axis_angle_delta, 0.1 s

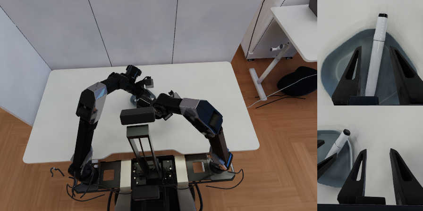R 277 -78 81, 55 -19 -81, -71 -61 -35, 32. L 364 -3 54, 4 -62 -78, -100 -7 0, 38. Camera -160 -29 886, 49 -2 -87, -6 -100 -1

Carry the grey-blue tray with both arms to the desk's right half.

right position: 0.8 1.6 -0.6; rotation: -0.86 0.44 0.27 0.4; gripper: 3.2
left position: 0.7 1.1 0.8; rotation: -0.28 0.38 0.88 9.0
